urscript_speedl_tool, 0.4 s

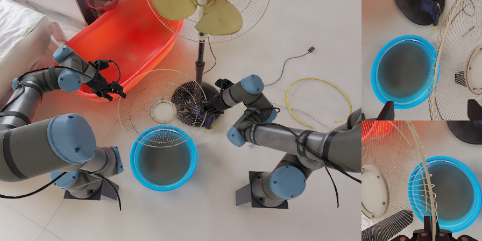R 115 968 476, -52 85 5, 85 52 -8, 4. L -283 952 539, 52 85 -12, 84 -53 -14, 88. Camera 1544, 1 91 41, 100 -1 0

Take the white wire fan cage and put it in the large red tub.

speedl(in_tool([0.000, 0.000, 0.000, 0.00, 0.00, 0.00]), a=5) # right
rq_move(255) # right
speedl(in_tool([0.003, 0.002, 0.026, 0.00, 0.00, 0.00]), a=5) # left
rq_move(128) # left
